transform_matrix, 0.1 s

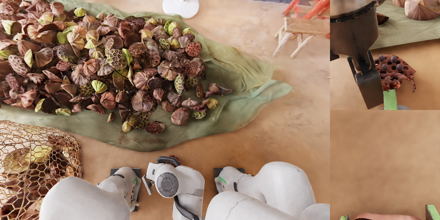R 65 67 18, 0 0 -100, 83 56 0, 83. L -8 2 103, 87 28 -40, 31 -95 0, 0. Camera 172 76 779, 32 0 -95, 0 -100 0
right matrix: -0.564 0.826 -0.004 0.065 0.826 0.564 -0.001 0.067 0.001 -0.004 -1.000 0.018; gripper: 0.083
left matrix: 0.380 0.308 0.872 -0.008 0.121 -0.951 0.283 0.002 0.917 -0.002 -0.398 0.103; gripper: 0.000

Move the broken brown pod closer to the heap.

right gripper: 0.088
left matrix: 0.379 0.308 0.872 -0.008 0.121 -0.951 0.283 0.002 0.917 -0.002 -0.398 0.103
